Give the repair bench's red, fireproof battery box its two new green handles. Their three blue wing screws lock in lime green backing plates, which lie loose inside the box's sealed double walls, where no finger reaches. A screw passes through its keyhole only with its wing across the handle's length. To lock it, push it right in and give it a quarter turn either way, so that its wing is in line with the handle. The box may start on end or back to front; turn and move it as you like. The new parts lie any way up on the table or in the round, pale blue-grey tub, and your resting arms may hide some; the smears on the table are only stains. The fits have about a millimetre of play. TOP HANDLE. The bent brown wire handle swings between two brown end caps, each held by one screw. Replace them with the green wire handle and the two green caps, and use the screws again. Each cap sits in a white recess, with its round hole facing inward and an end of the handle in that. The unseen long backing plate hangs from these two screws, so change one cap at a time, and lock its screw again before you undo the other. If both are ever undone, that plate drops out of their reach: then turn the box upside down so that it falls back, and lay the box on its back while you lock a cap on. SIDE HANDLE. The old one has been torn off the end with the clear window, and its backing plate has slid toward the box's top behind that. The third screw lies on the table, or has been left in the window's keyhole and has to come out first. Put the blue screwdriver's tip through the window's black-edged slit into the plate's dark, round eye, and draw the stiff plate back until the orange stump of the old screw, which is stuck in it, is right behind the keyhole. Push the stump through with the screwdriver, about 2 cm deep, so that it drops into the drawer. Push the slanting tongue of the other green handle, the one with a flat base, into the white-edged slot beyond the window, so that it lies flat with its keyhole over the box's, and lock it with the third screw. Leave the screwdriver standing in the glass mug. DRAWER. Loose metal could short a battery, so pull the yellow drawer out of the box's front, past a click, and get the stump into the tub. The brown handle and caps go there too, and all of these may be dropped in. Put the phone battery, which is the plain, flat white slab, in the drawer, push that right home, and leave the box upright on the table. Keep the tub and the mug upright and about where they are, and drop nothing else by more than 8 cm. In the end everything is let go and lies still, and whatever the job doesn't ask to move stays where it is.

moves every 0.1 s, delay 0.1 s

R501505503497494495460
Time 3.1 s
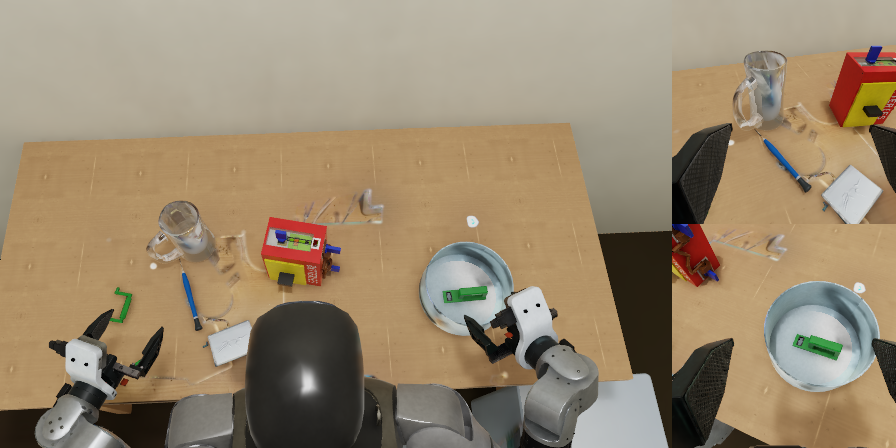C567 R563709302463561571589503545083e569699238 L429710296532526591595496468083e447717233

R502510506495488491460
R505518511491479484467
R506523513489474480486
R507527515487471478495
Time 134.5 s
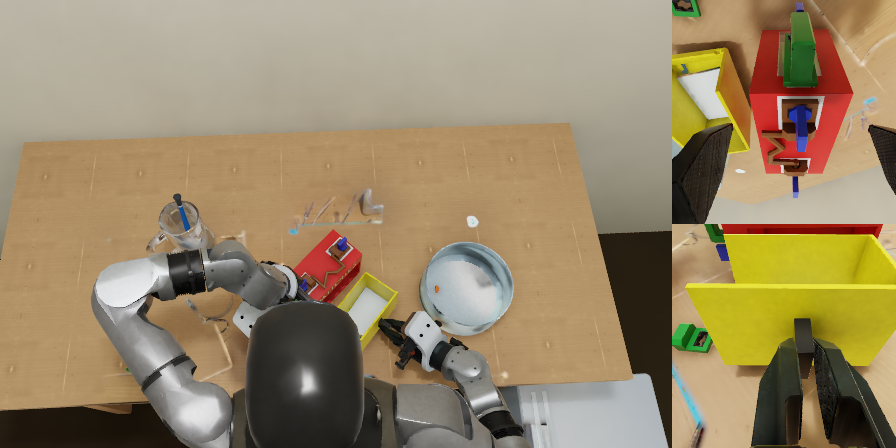C567 R525746303426542553559503580009e566704240 L487726315523595523428501570082e437670296

R505504504502502498492
R504499504 L500500502
R505499505
R505499505
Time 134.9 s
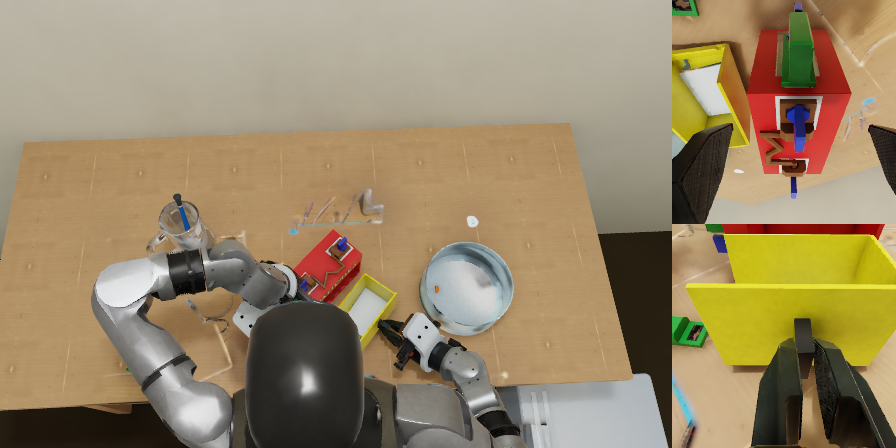C567 R525747303426542553559503581009e566705240 L487726315523595523428500569082e437670296

R505499505
R504499504
R503499504
R502499502
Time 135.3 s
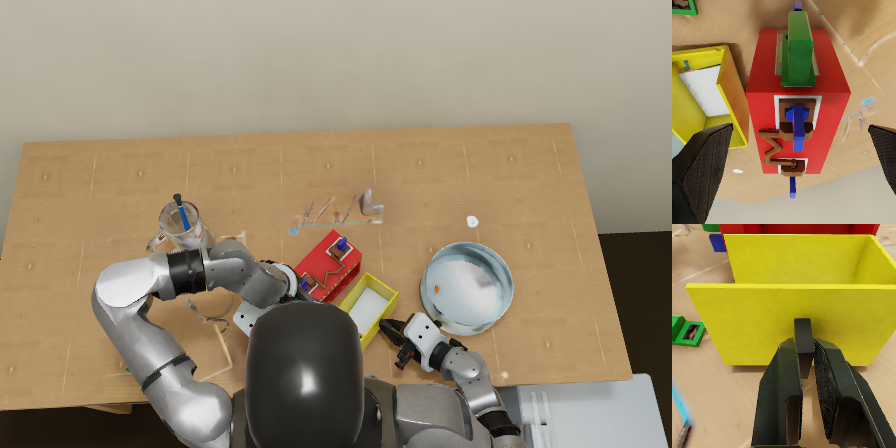C567 R526747303427542554560501580009e566705240 L487726315523595523428500569082e437670297

hold
hold
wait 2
R498500502 L502508502
R496500504501499499492 L505515505
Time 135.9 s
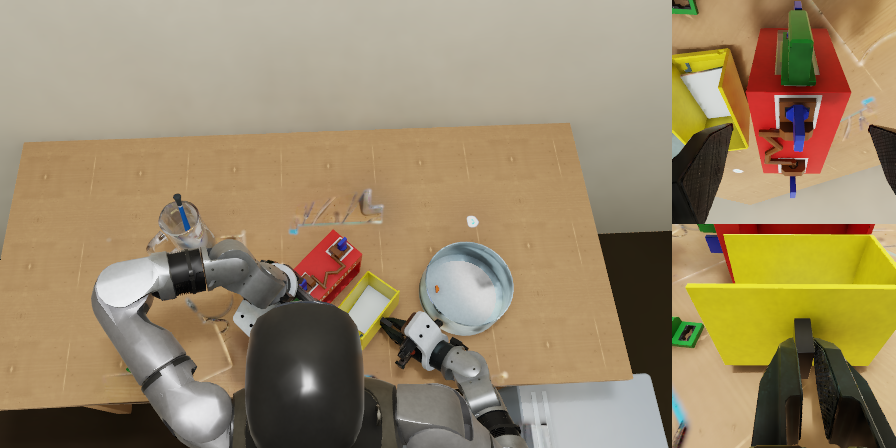C567 R526747304427542555560501580009e566705241 L487726315523595523428501569082e438671297

R495501505 L507523508
R493502504501498499492 L506527510
R495501503 L505523509
R497502501 L503518509
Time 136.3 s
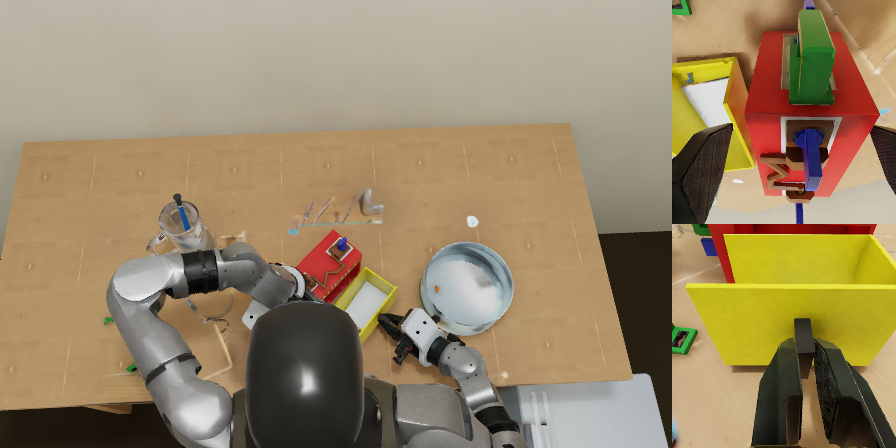C567 R524747306427541555560499580009e565706242 L490735317523595522428502569082e440675299

R499502499 L501509506
R499502499 L499504503
R499501499
R499501499
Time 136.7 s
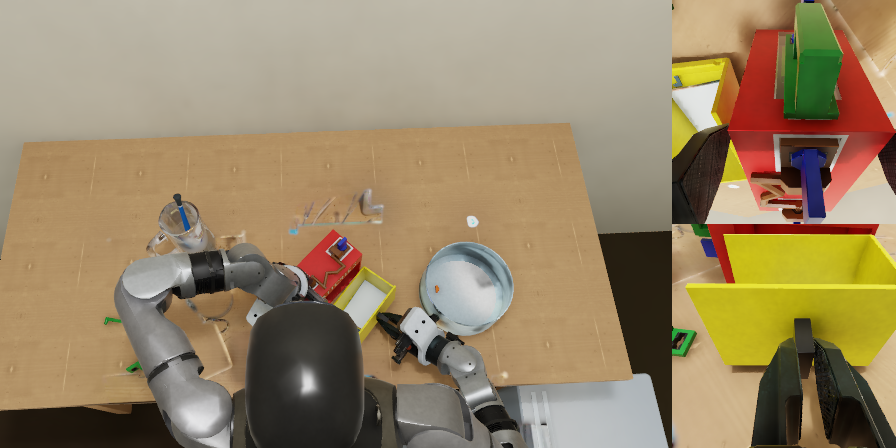C567 R524747306427541555560499580009e565706242 L490737318523595523427501569082e441677300

L499501501501499500460
L499501501501499500460
L499501501501499500460
L499501501500500500460
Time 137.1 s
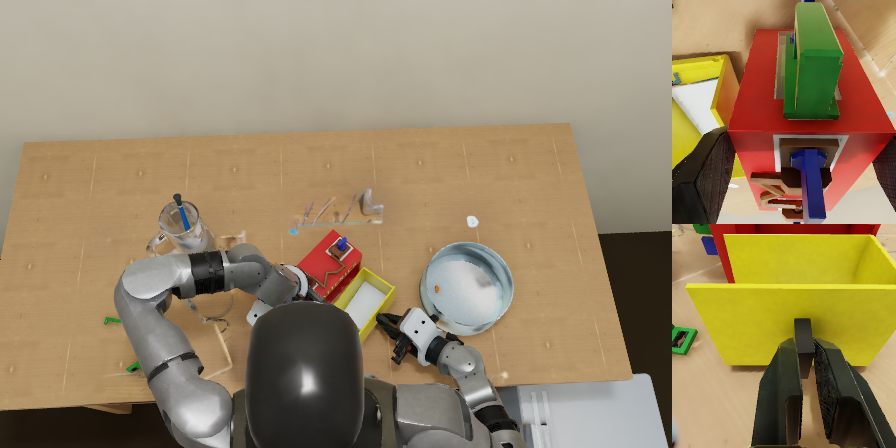C567 R524747306427542554559499580009e565706242 L490737318523595523427501568073e441678300

L499501501500500500460
hold
hold
hold
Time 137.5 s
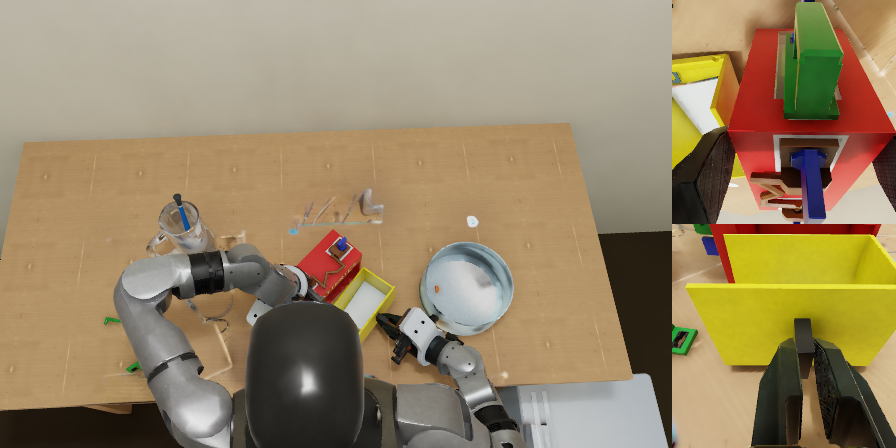C567 R524747306427542554559499581009e565707242 L490737319523595523427501568073e441678300

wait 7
R499501501
R497501503
R496502504
R496502503
R495502504
R494501505
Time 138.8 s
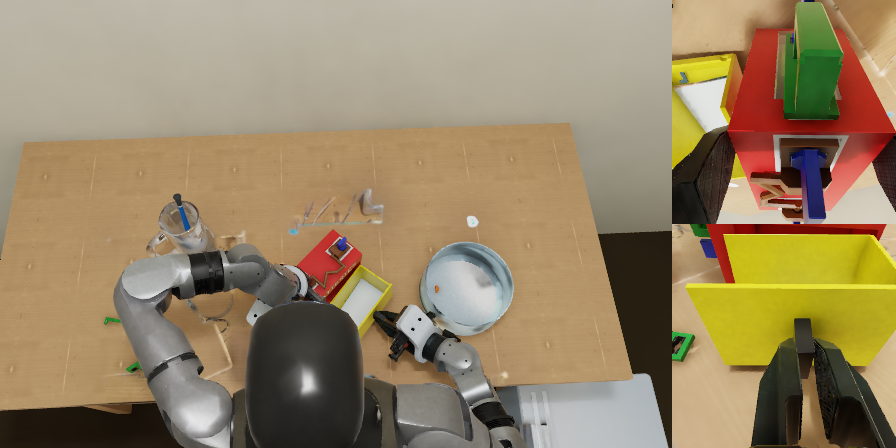C567 R523748307427542554559499581009e565708243 L490737319523595523427501568073e441678300

R497499505
R500499504
R502498504
R503497505
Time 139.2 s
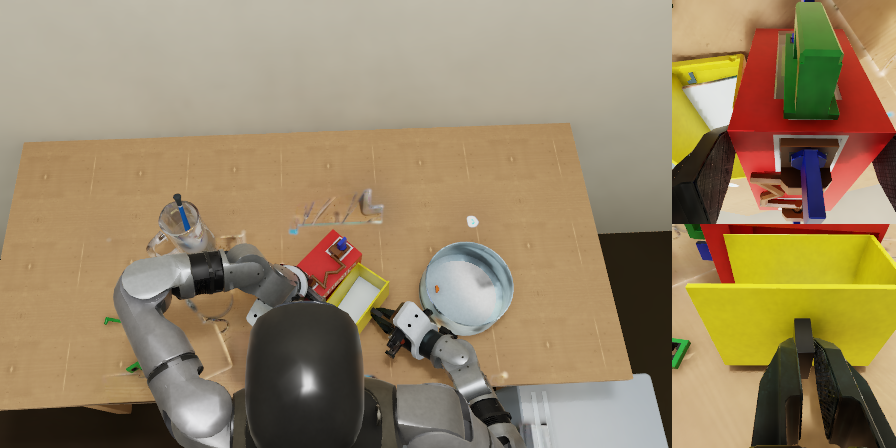C567 R522748309427542554559498581009e565708244 L490737319523595523427501568073e441678300

R503496504
R501496504
R500496504
R500497503
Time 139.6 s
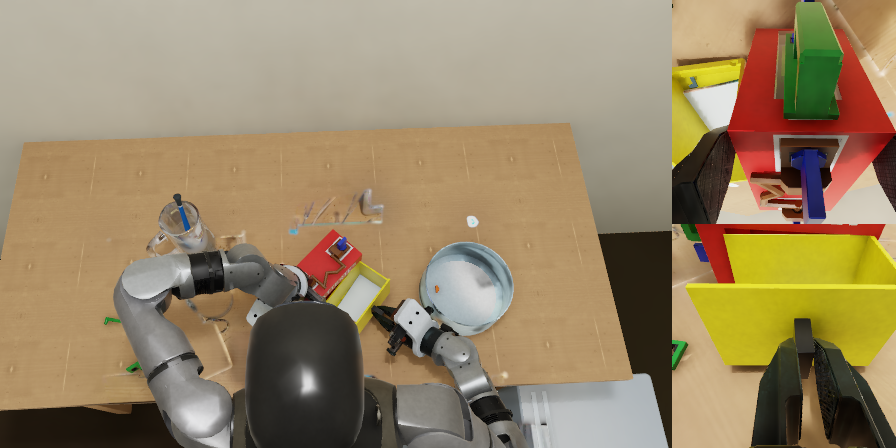C567 R522747309427543553558499581009e565708245 L490737319523595523427501568073e441678300

R501497503
R501497502
R501497502
R501497502
R501497502
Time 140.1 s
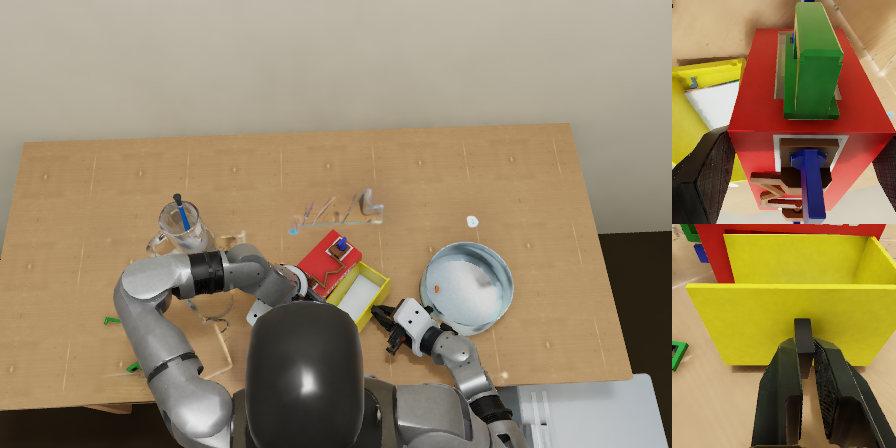C567 R522747309427543553559500581009e565708245 L490737319523595523427501568073e441678300

R501498502
R501498502
R501498502
R500499503502500501492
R500501503503500503492
R499502503504500504492
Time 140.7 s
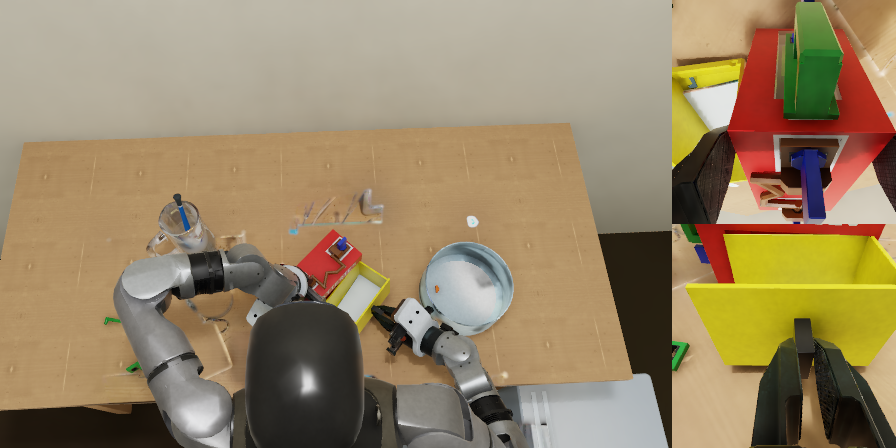C567 R522747309426542553558500581009e565709245 L490737319523595523427501568073e441678300

R498503504505501504492
R498503504505501504492
R498503504505500504492
R497502503504500503492
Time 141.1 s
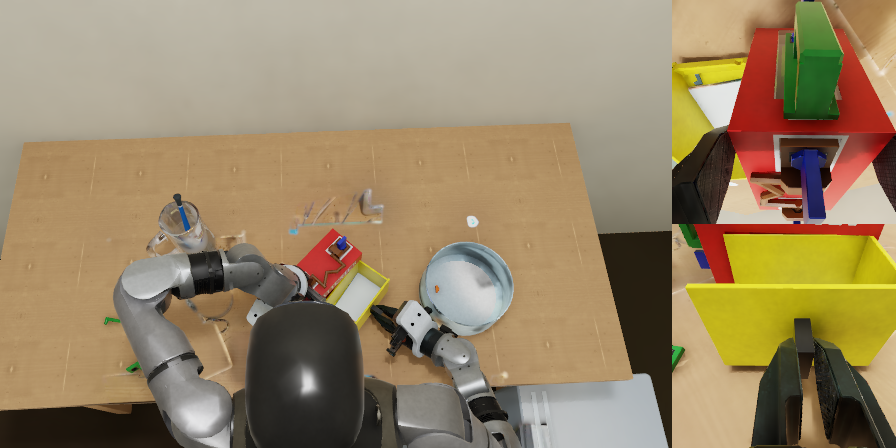C567 R522748310424535555559500581009e563710245 L490737319524594523427501568073e441678300

R496501503502501501492
R496500503
R495500504501502500492
R494501504
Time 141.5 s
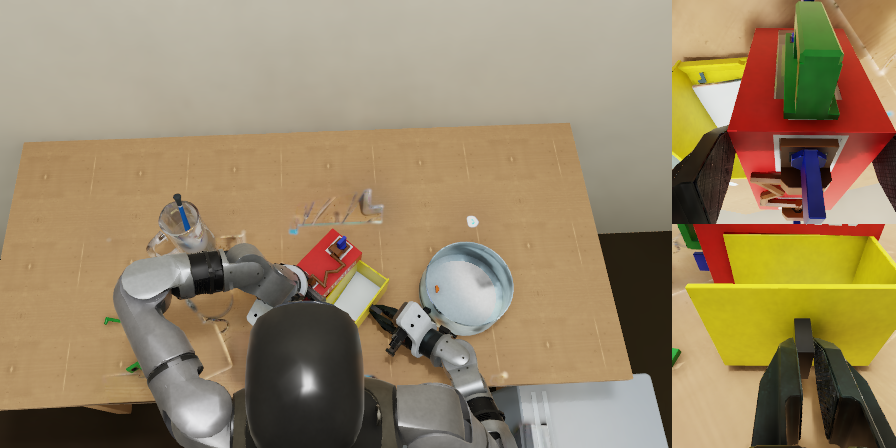C567 R521749310424534556559499580009e562711246 L490737319524594523427501568073e441678300

R494501504
R494501503501502500492
R493501502501503500492
R493501501500503500492
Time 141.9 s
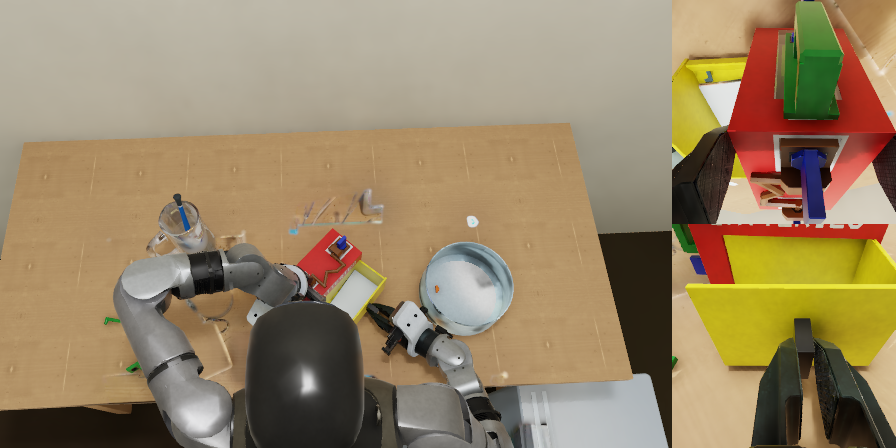C567 R519749311426533558561499579009e561712245 L490737319524594523427501568073e441678299

R494501501
R494501501500502500492
R493501500500503500492
R492501500500503500492
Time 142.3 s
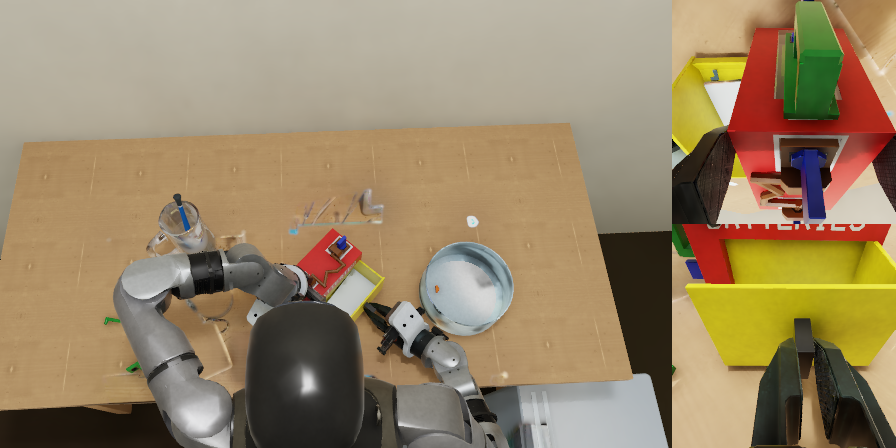C567 R518749311428533561564499577009e560713245 L490737319524594523427501568073e441678299

R493501500
R493501501
R493501502
R492501502
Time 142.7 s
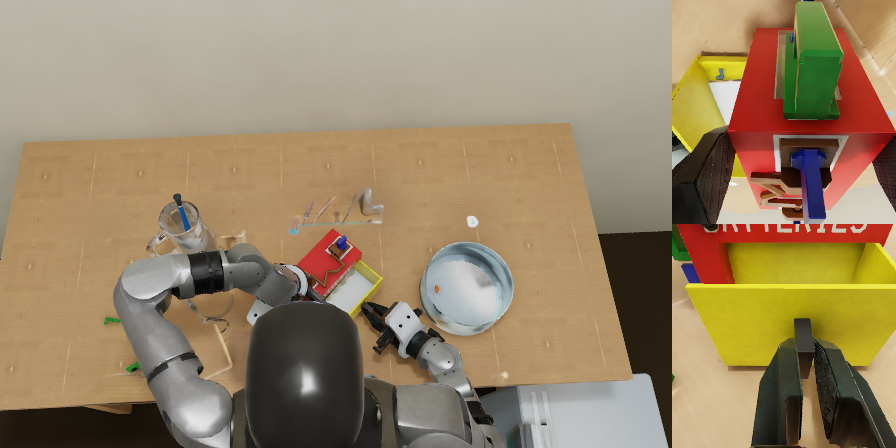C567 R517749312429533562566499575009e559713244 L490737319524594523427501568073e441678299

R492501502
R493501501
R493501502
R492501502
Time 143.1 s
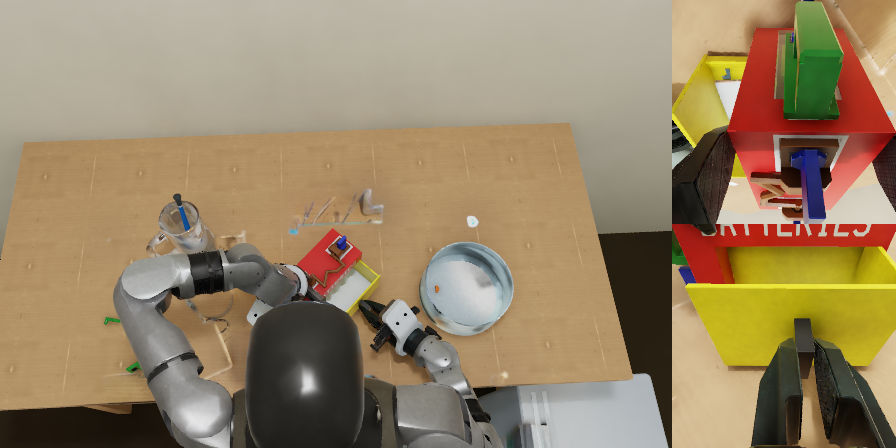C567 R516749313429533562566499575009e558714245 L490737319524594523427501568073e441678299

R492501503
R492501502
R493501501
R493501501
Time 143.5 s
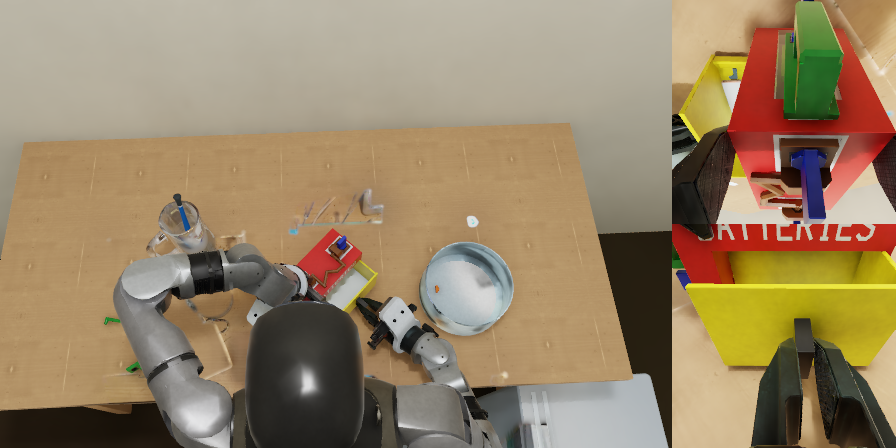C567 R515749314429533562566499575009e558714246 L490737319524594523427501568073e441678299

R492501502
R492501503
R492501503
R493501501
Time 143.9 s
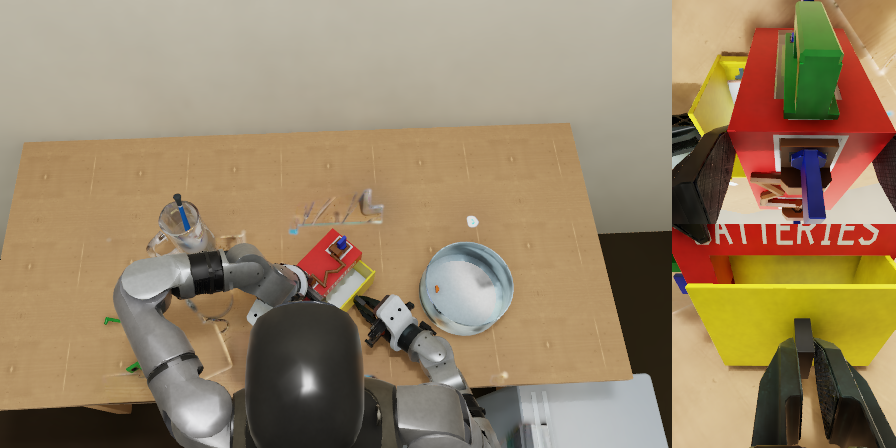C567 R514749315429533562566499575009e557715247 L490737319524594523427501568073e441678299

R493502501
R492501502
R492501503
R492501502
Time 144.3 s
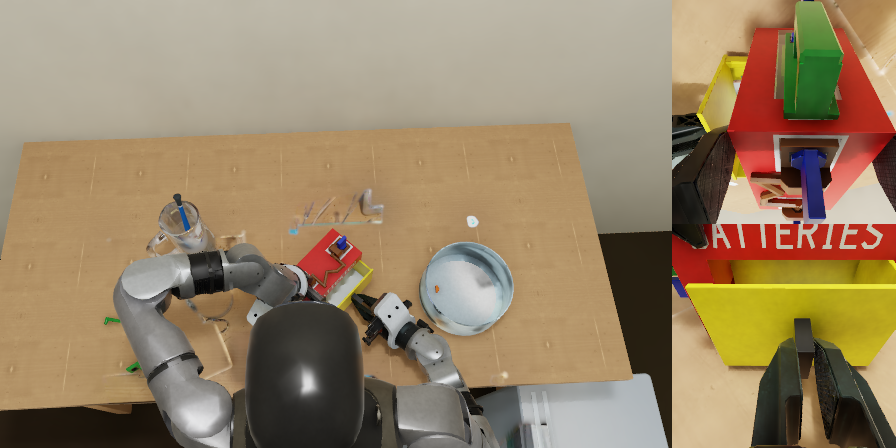C567 R513749316429533562566499575009e557715247 L490737319524594523427501568073e441678299

R493502501
R493502502
R492502502
R492502502
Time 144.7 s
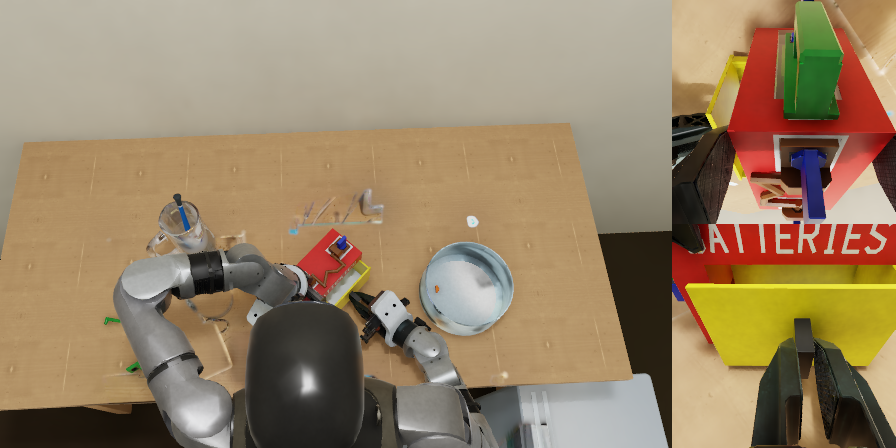C567 R511749317429533562566499575009e556716248 L490737319524594523427501568073e441678299

R492501502
R493501502
R493501502
R492502502
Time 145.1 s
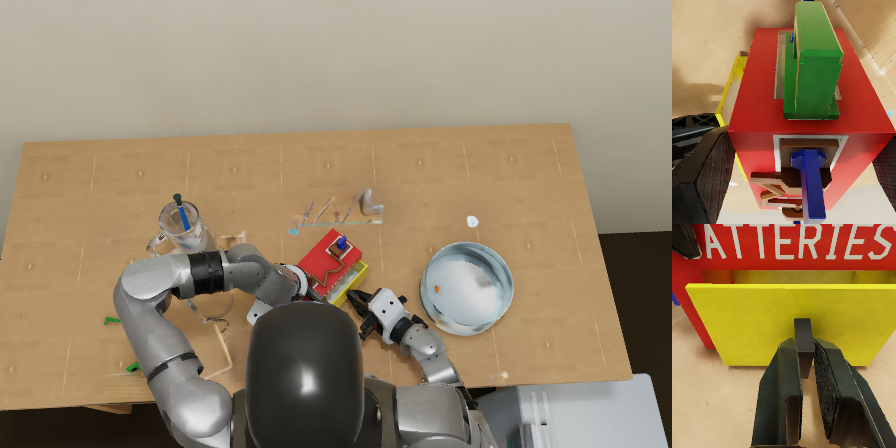C567 R510749318429533562566499575009e556716249 L490737319524594523427501568073e441678299

R492502502
R492502503
R493501501
R493502501
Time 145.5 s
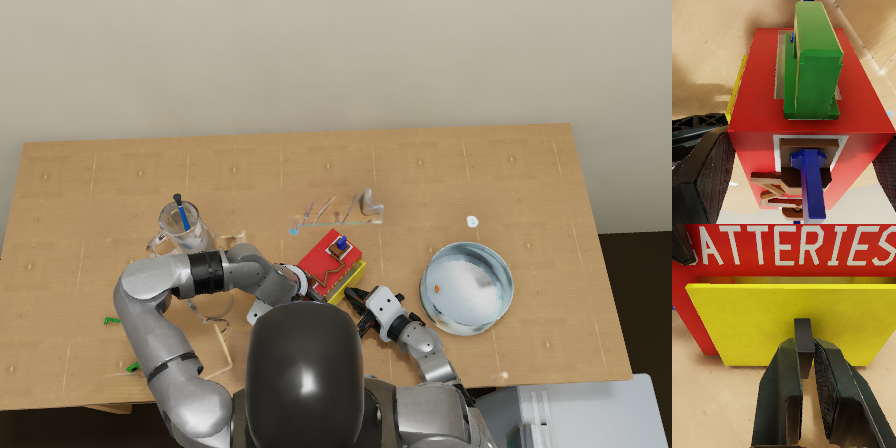C567 R509749319429532562566499575009e555717250 L490737319524594523427501568073e441678299

R492501502
R491502503
R491502503
R493502502
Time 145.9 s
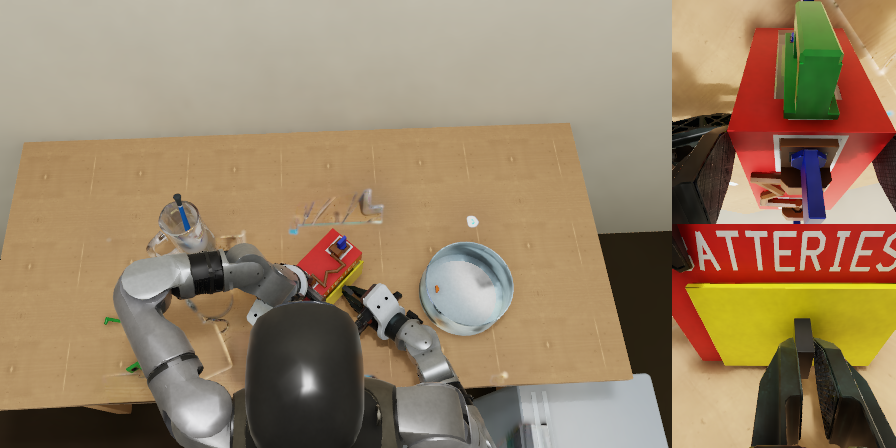C567 R508749320429532562566499575009e555717251 L490737319524594523427501568073e441678299

R494502500
R495501499
R495502499
R495502499
R495501499
R496501499
R496501499
R496501499
R496501499500500499522
R496501499500500499522
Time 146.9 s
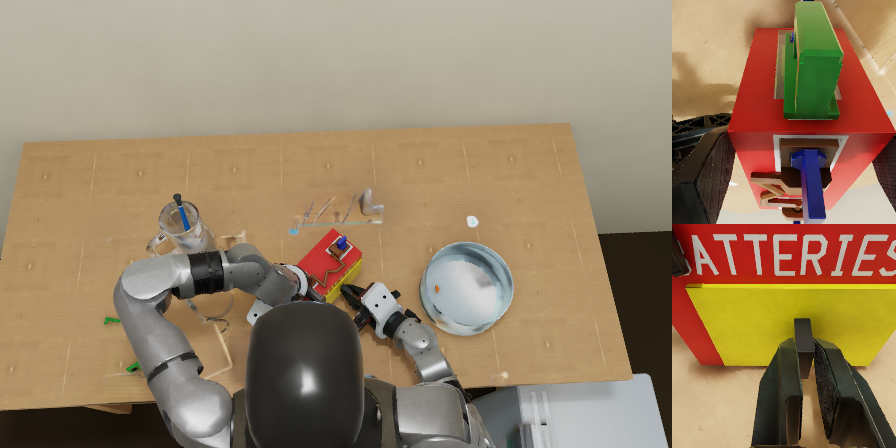C567 R508749321430532564567499575014e554718252 L490737319524594523427501568073e441678299

R496502497499498499516
R494502495498497501500
R495502496
R496502497
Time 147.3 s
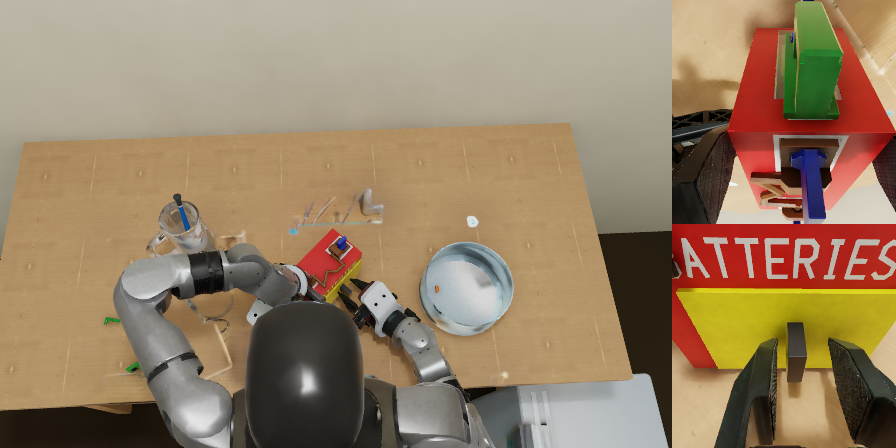C567 R508749321430533564567498574029e554718251 L490737319523594524427501568073e441678299

R497502497
R497502497
R498502498
R498502498
R498502498
R504498492
R511496486
R518486481
R524480480
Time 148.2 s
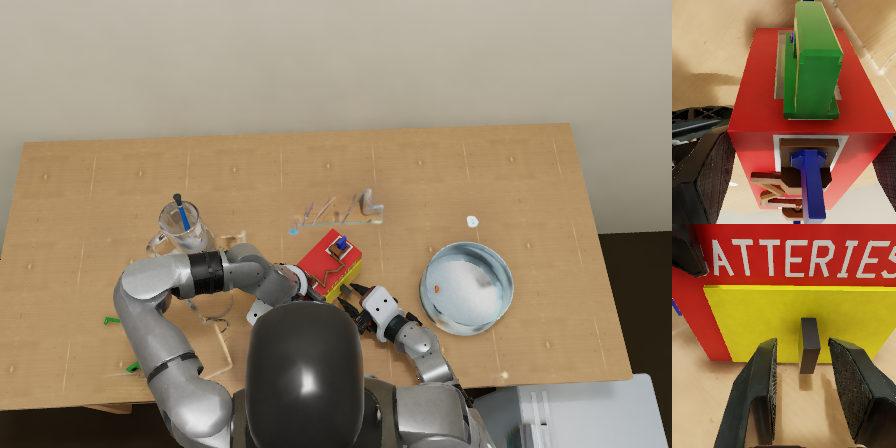C567 R510747317429532562565499576030e557715248 L490737319523594524427501568073e441678299

R521467483
R517459487500501499500
R515459495497496489494 L500494500500501500490
R516464500493492479494 L500487500500503500490
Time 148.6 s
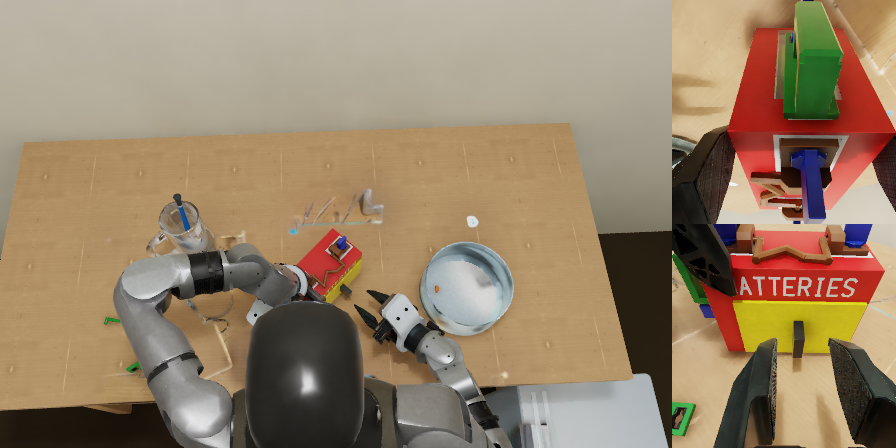C567 R516734312428534561563496577028e564708246 L490737319523594523427501569073e441677299

R516479505489488470500 L497488502500511500490
R515491507487488465500 L497489505500519498490
R517501508485488462500 L499491509502524497490
R520505506484489461500 L499491509502526497490
